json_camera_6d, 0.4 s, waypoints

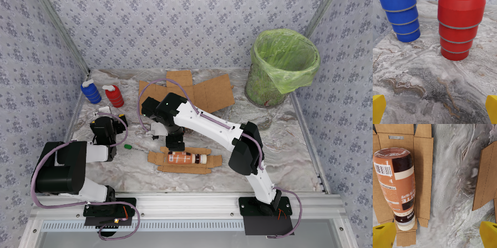R -33 49 792, 9 36 93, 0 -93 36, 78. L -355 -21 921, -29 -53 80, 95 -25 18, 93. Camera 853, -1 -50 -87
{"right": {"position": [-0.033, 0.049, 0.792], "rotation": [-0.996, 0.028, 0.085, 0.005, -0.932, 0.362], "gripper": 0.078}, "left": {"position": [-0.355, -0.021, 0.921], "rotation": [-0.104, -0.809, -0.578, 0.952, -0.249, 0.176], "gripper": 0.093}}

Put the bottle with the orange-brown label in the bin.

{"right": {"position": [-0.052, 0.096, 0.815], "rotation": [-0.987, 0.045, 0.157, 0.035, -0.881, 0.472], "gripper": 0.079}, "left": {"position": [-0.355, -0.021, 0.921], "rotation": [-0.104, -0.809, -0.579, 0.952, -0.249, 0.176], "gripper": 0.093}}
